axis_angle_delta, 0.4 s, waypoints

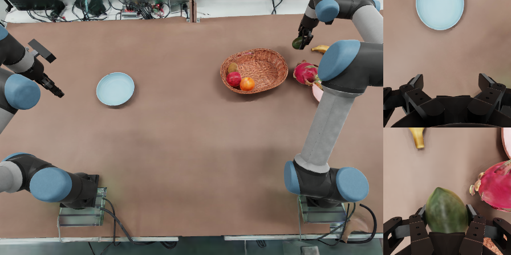R 720 -524 106, -19 0 -98, -98 3 19, 53. L 333 530 341, 2 0 -100, -64 -77 -2, 85. Camera -101 4 1053, 36 3 -93, 0 -100 -3

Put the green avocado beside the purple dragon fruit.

right position: 1.1 -2.8 -1.4; rotation: 0.06 0.10 -0.99 7.3; gripper: 1.4
left position: 0.0 0.0 0.0
